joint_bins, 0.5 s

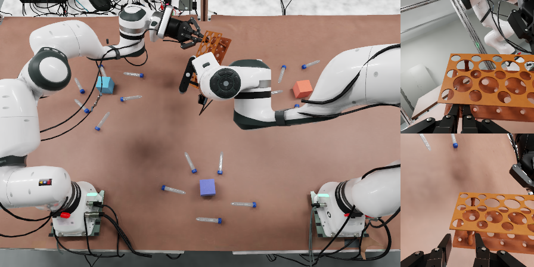R joints 19 11 42 -118 -50 140 23, 386 10 270, 53 14 -84, 82 -35 46, 37. L joints 4 68 -46 -66 -51 105 146, 592 8 278, -42 -91 2, -79 36 -50, 8. Camera -91 18 1045, 35 1 -94, 0 -100 -1

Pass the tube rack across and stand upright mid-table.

135 123 139 117 144 122 178 121 148 95 127 60 118 169 130 0
